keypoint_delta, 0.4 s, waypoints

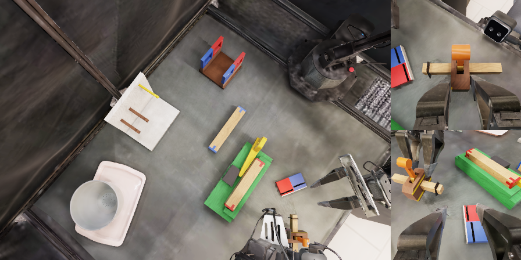R 317 667 -48, -86 41 -32, -35 0 94, 37. L 239 688 -158, 64 77 4, 0 5 -100, 24. Camera 766, 0 98 18, 100 0 0

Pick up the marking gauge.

R500500500498500504502500496 L503541519523478526521482478
